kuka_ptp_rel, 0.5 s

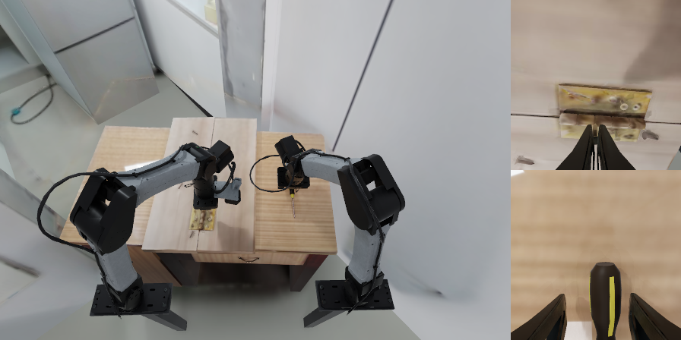R joints 26 111 66 -29 8 25, 368 -158 27, 31 0 -95, 0 -100 0, 51. L joints -38 104 75 -61 0 50, 256 110 88, 0 0 -100, -100 -4 0, 7. Camera -151 -6 913, 54 -3 -84, -2 -100 2

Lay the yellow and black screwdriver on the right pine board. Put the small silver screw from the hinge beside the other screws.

R: PTP_REL {A1 0.04, A2 0.04, A3 0.02, A4 0.13, A5 0.01, A6 0.03}
R: GRIP(52.1)
L: GRIP(0.0)
